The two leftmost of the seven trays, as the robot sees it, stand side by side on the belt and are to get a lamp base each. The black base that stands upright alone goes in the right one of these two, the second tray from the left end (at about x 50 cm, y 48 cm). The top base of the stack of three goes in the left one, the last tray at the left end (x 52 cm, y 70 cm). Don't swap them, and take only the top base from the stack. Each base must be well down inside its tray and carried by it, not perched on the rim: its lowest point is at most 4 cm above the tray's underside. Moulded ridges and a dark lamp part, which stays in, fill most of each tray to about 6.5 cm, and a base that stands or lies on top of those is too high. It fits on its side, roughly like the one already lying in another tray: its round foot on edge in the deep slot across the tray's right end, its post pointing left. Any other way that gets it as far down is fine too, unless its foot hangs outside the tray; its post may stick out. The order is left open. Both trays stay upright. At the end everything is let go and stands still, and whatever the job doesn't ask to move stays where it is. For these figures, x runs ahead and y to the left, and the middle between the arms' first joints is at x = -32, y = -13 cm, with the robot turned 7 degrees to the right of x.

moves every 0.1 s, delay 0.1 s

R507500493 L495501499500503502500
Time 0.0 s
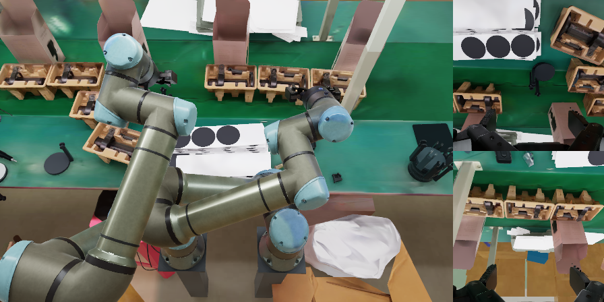C559 R560698430501553585400500501087 L444695431501586550400501500088

R515500485 L490502498499507504500
R527501475499500499500 L478505495498516510460
R525499476500500499500 L484504496499512508460
R533499468 L477505494499516510460
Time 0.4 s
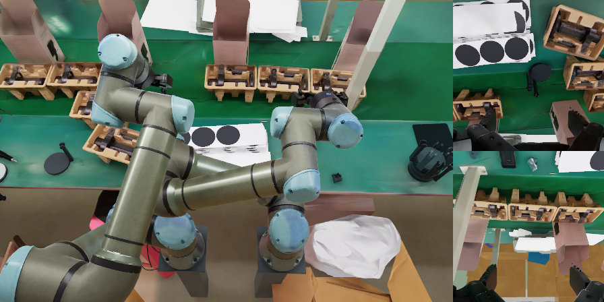C559 R567698422501553585400500501087 L439696429500587549401492514073

R523497477 L488503497499509505473
R533498468 L471507493498521512488
R537500464 L464510492497527516500
R557500463 L448516488497537522500
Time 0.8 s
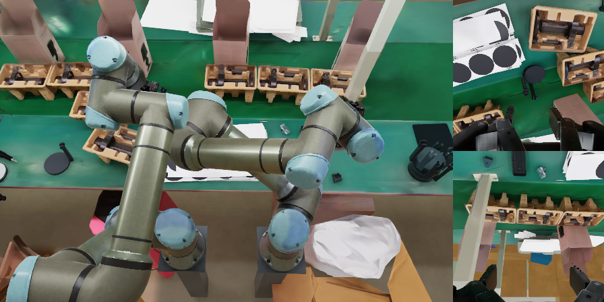C559 R578698411501553585400500501087 L430698427499588548409480536046

R560500475 L450518488497537522500
R567499493 L450520488498536521500
R571500501 L451521488498536520500
R571500508 L451526488499536520500
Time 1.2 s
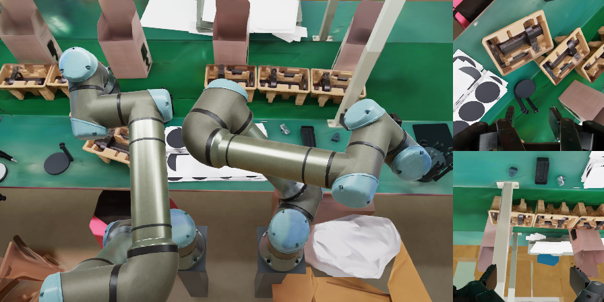C559 R601698406501553585400500501087 L412705423497589546443461572046

R570501508 L451529488499537521500
R569499507 L450534488500537522500
R571500507 L449536488500537522500
R556500506 L450539488501535522500
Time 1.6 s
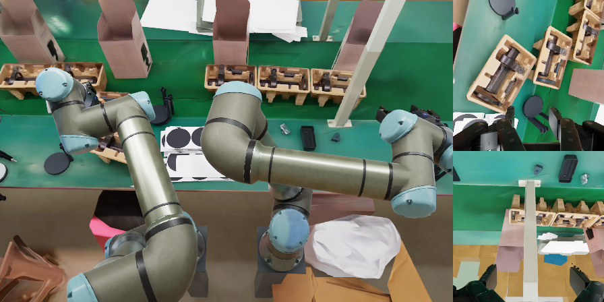C559 R627698408501553585400500501087 L394717419495588548493452588046

R541500505 L452541489501534521500
R518499502 L452545489502534522500
R508499501 L452548489502535523500
L452551488503533524500
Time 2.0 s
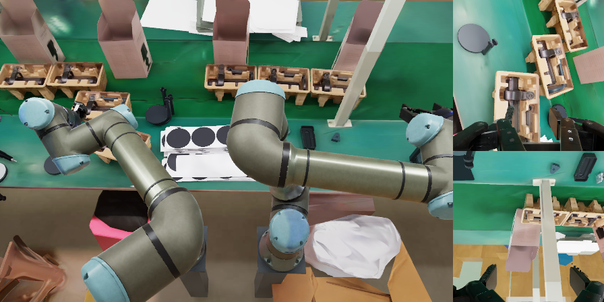C559 R637698409501553585400500501087 L376732415492585553543455578046

L454551489503531524500
L455553489504530524500
L455555490504530525500
L455556490505529526500
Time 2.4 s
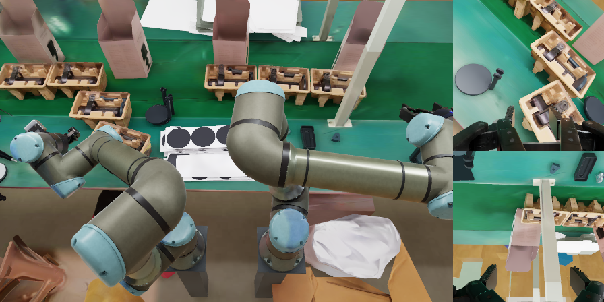C559 R637698409501553585400500501087 L360751412489579560581472552046

L456557491505527526500
L464550496505522522500
L470545501504517518500
L482530505503510510500
